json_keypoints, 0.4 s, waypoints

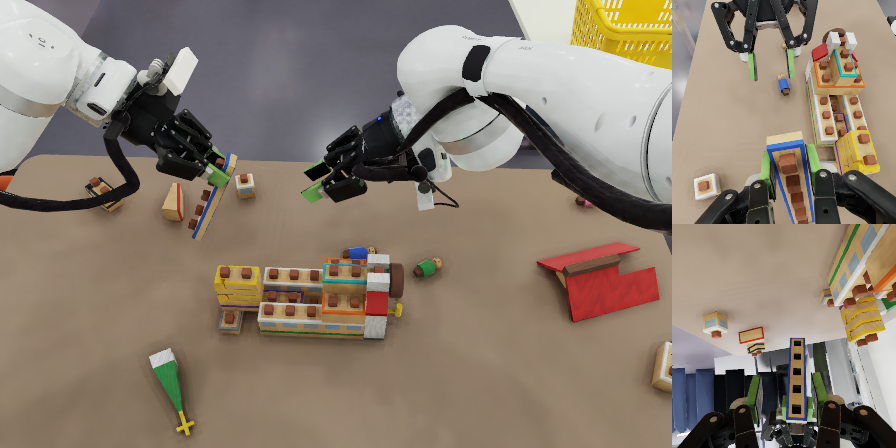R 593 30 148, -9 80 -59, -99 -1 14, 49. L 582 166 183, -8 -74 -67, -98 -7 19, 31. Camera 12 -32 778, 62 3 -78, 4 -100 0
{"right": {"points": [604.1, -66.2, 219.0, 626.8, 30.1, 143.1, 558.9, 29.3, 152.6]}, "left": {"points": [590.7, 254.9, 262.6, 556.4, 164.0, 187.5, 606.7, 167.6, 177.7]}}

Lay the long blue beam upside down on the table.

{"right": {"points": [607.1, -58.3, 212.8, 631.0, 38.2, 137.0, 562.0, 37.6, 146.6]}, "left": {"points": [602.1, 223.8, 234.5, 583.7, 121.1, 174.3, 603.4, 121.5, 170.9]}}
